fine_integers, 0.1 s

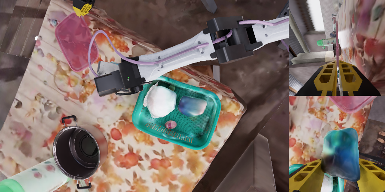R -421 188 -84, -22 46 -86, 93 35 -5, 58. L -332 493 -127, -100 -7 -7, 7 -1 -100, 2. Camera -211 -134 696, -28 27 -92, 47 -80 -38
-42070,18752,-8370,-15221,-21702,-3624,5813,-33218,49347,-12745,-12317,-13079,12393,231

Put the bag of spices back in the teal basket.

-43472,11207,-4904,-15717,-21978,-3281,4712,-33213,49352,-12735,-12314,-13076,12391,0
